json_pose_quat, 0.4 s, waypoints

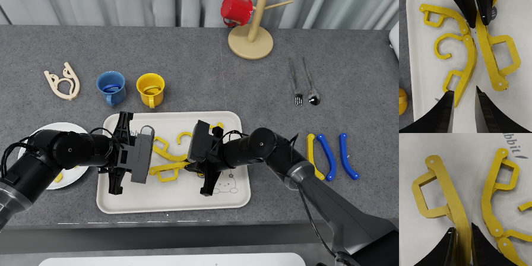R 274 -46 67, 14 66 -74, 97 -24 -3, 12. L 280 62 125, 33 -49 -81, -88 16 -45, 21. Camera 12 -16 745, 45 -7 -89, -5 -100 6
{"right": {"position": [0.274, -0.046, 0.067], "rotation": [0.233, -0.737, -0.573, -0.275], "gripper": 0.012}, "left": {"position": [0.280, 0.062, 0.125], "rotation": [0.019, 0.570, -0.760, 0.311], "gripper": 0.021}}

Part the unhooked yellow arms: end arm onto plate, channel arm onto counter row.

{"right": {"position": [0.273, -0.046, 0.067], "rotation": [0.233, -0.737, -0.573, -0.274], "gripper": 0.000}, "left": {"position": [0.237, 0.044, 0.105], "rotation": [0.211, 0.697, -0.596, 0.338]}}
